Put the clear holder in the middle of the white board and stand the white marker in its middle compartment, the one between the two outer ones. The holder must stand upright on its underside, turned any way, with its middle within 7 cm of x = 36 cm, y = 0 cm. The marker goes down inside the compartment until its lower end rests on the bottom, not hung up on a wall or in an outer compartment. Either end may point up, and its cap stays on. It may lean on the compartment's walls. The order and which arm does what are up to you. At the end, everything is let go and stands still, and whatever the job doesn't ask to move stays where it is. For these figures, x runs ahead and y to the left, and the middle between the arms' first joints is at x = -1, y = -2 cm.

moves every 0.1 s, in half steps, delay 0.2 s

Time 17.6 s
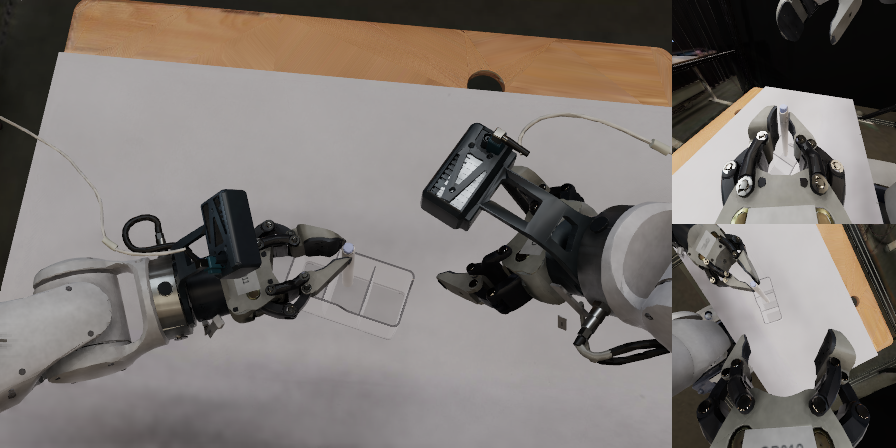C572 R534662302452580535559499581092e628631238 L510680304597500526526500403012e391645246

L500534500
L500530500e511520493
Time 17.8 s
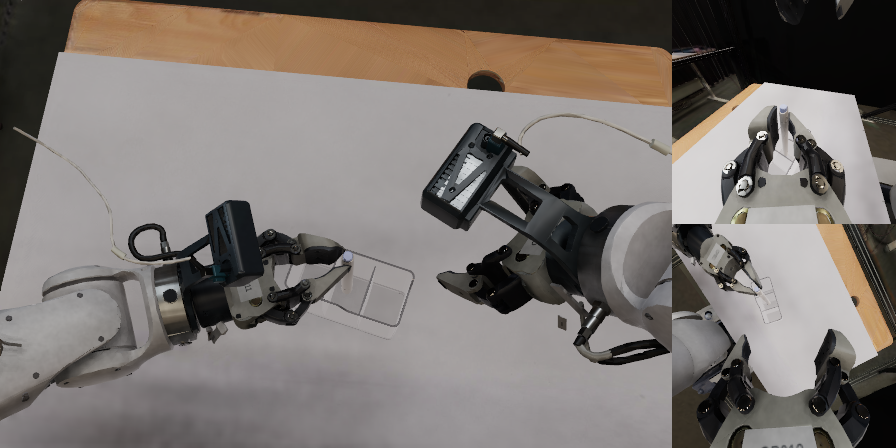C572 R534662302452580535559499581092e628631238 L510686304597500526526500403012e393648246

L500530498e511518491
L498522500
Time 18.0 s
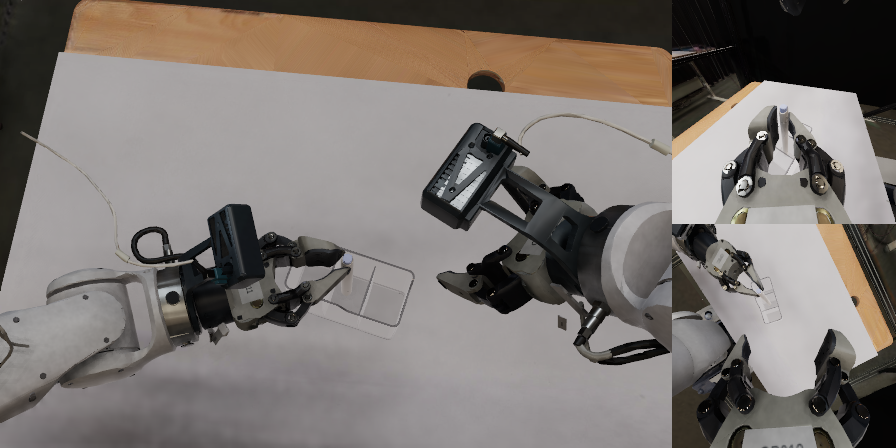C572 R534662302452580535559499581092e628631238 L510688304597500526526500403012e394649246

L500516500
L500516498
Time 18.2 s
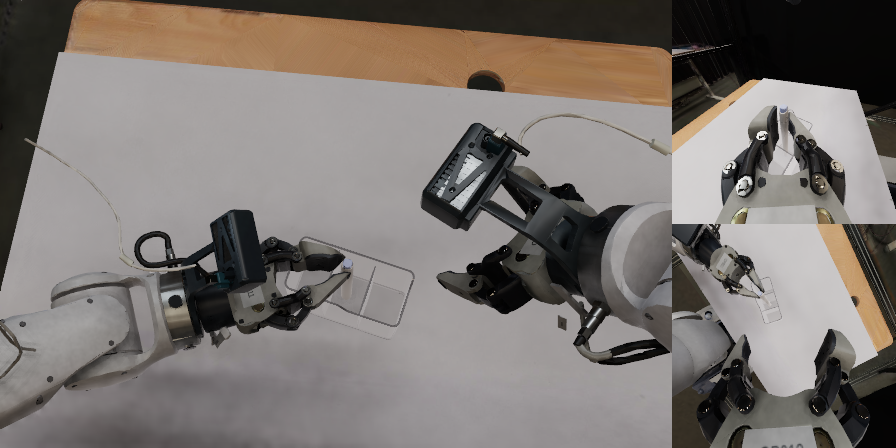C572 R534662302452580535559499581092e628631238 L510691304597500526526500403012e395651246

L500516496
L500516498
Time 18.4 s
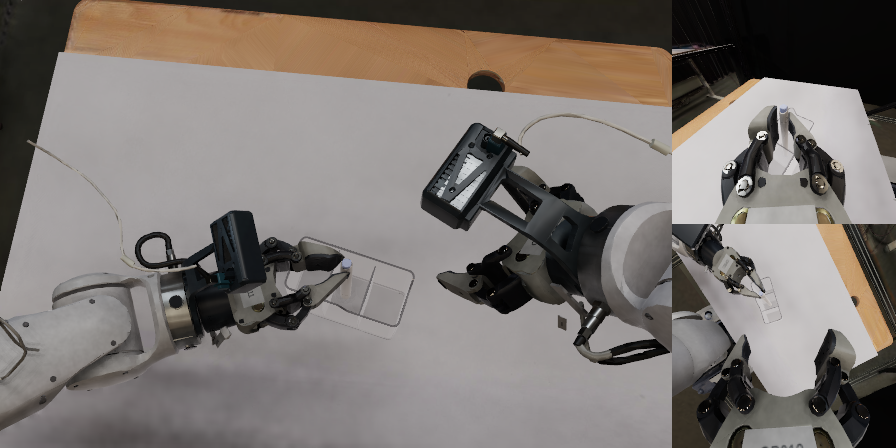C572 R534662302452580535559499581092e628631238 L510692304597500526526500403012e396651246

L502514498
L502510498
